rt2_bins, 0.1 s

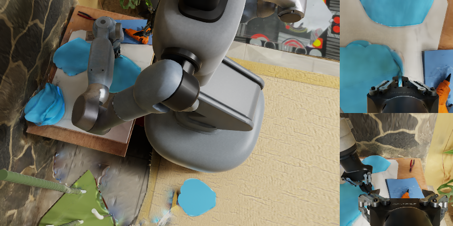R 300 -199 467, 81 13 -57, 14 -99 -3, 103. L 348 -76 370, 4 -14 -99, 26 -96 14, 9. Camera -81 477 1690, 9 -26 -96, -95 -31 0

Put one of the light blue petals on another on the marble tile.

0 128 128 128 128 128 128 0 128 128 128 128 128 128 255
